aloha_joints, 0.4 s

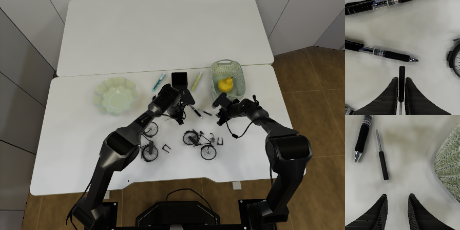R joints 5 117 -68 32 28 -71, 429 -204 44, 33 30 -89, 77 -64 7, 21. L joints -37 136 -119 0 70 29, 410 2 70, 9 -10 -99, -91 -41 -4, 5. Camera 3 14 960, 42 0 -91, -1 -100 -1
[-0.642, 2.377, -2.078, -0.003, 1.215, 0.510, 0.05, 0.086, 2.046, -1.190, 0.553, 0.492, -1.241, 0.21]

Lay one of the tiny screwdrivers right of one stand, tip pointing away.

[-0.699, 2.328, -1.964, 0.009, 1.204, 0.824, 0.00, 0.086, 2.046, -1.190, 0.553, 0.492, -1.241, 0.21]
